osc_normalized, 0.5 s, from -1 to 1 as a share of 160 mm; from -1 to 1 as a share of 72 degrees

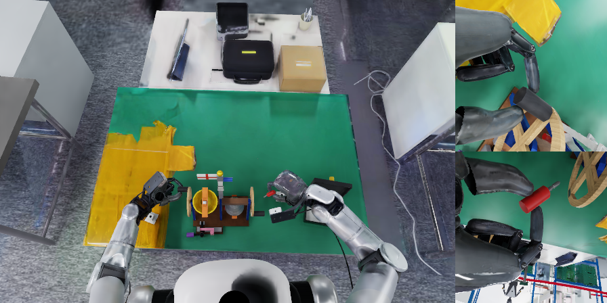R 410 -167 211, 14 41 -90, 72 59 37, 14, tips 63 135 59, 40 126 139, 26 99 68, 2 107 71, -20 113 68. L 452 182 145, -4 -98 -20, -100 3 9, 20, tips 48 -127 84, 7 -127 145, -8 -97 68, -29 -99 69, -49 -98 67. Camera 79 14 1326, 41 -2 -91, -3 -100 1

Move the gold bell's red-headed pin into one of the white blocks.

[0.236, -0.393, -0.646, -0.482, -0.141, 0.090, 1.00, 0.000, 0.000, 0.000, 0.000, 0.000, 0.000, 0.000, 0.000, 0.000, 0.000, 0.000, 0.000, 0.000, 0.000, 0.000, 0.000, 0.000, 0.000, 0.000, 0.000, 0.000, 1.00, 0.000, 0.000, 0.000, 0.000, 0.000, 0.000, 0.000, 0.000, 0.000, 0.000, 0.000, 0.000, 0.000, 0.000, 0.000]
